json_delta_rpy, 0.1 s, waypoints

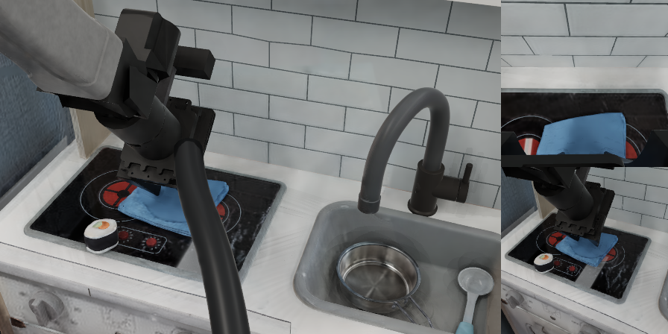R 408 9 89, 62 -1 -78, 1 -100 2, 45. Camera -118 -270 570, 76 26 -60, 32 -95 0

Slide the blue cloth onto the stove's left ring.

{"arm": {"position": {"x": 12.4, "y": 49.7, "z": -10.8}, "rotation": {"roll": 1.3, "pitch": 1.8, "yaw": -0.8}, "grip": 0.62}}
